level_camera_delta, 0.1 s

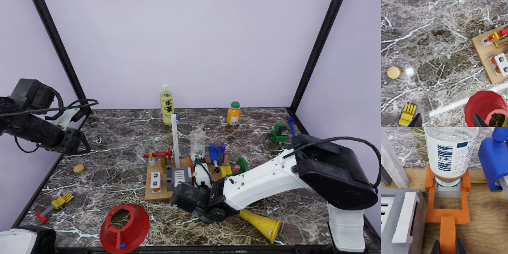R 28 607 400, -6 54 84, 100 -1 8, 16. L -339 428 408, 22 88 43, 95 -9 -30, 54. Camera 653, -1 65 76, 100 1 0

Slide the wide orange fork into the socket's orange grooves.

R499500511499499500484 L500500500500500500501
